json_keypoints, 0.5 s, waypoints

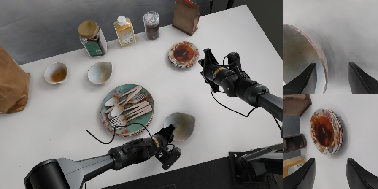R 373 -258 135, 74 9 -66, -66 -8 -75, 40. L 162 -55 39, 25 -46 -85, -38 76 -52, 37. Camera -19 -13 838, 44 1 -90, -23 -97 -12
{"right": {"points": [283.9, -268.8, 214.8, 392.9, -256.1, 157.6, 353.5, -260.8, 112.8]}, "left": {"points": [132.9, 0.3, 141.3, 151.5, -33.1, 24.0, 173.2, -76.4, 53.6]}}

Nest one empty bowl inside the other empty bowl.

{"right": {"points": [284.0, -268.8, 214.7, 393.1, -256.1, 157.7, 353.4, -260.7, 112.6]}, "left": {"points": [136.7, -1.6, 139.8, 156.0, -37.6, 23.5, 177.9, -79.5, 53.6]}}
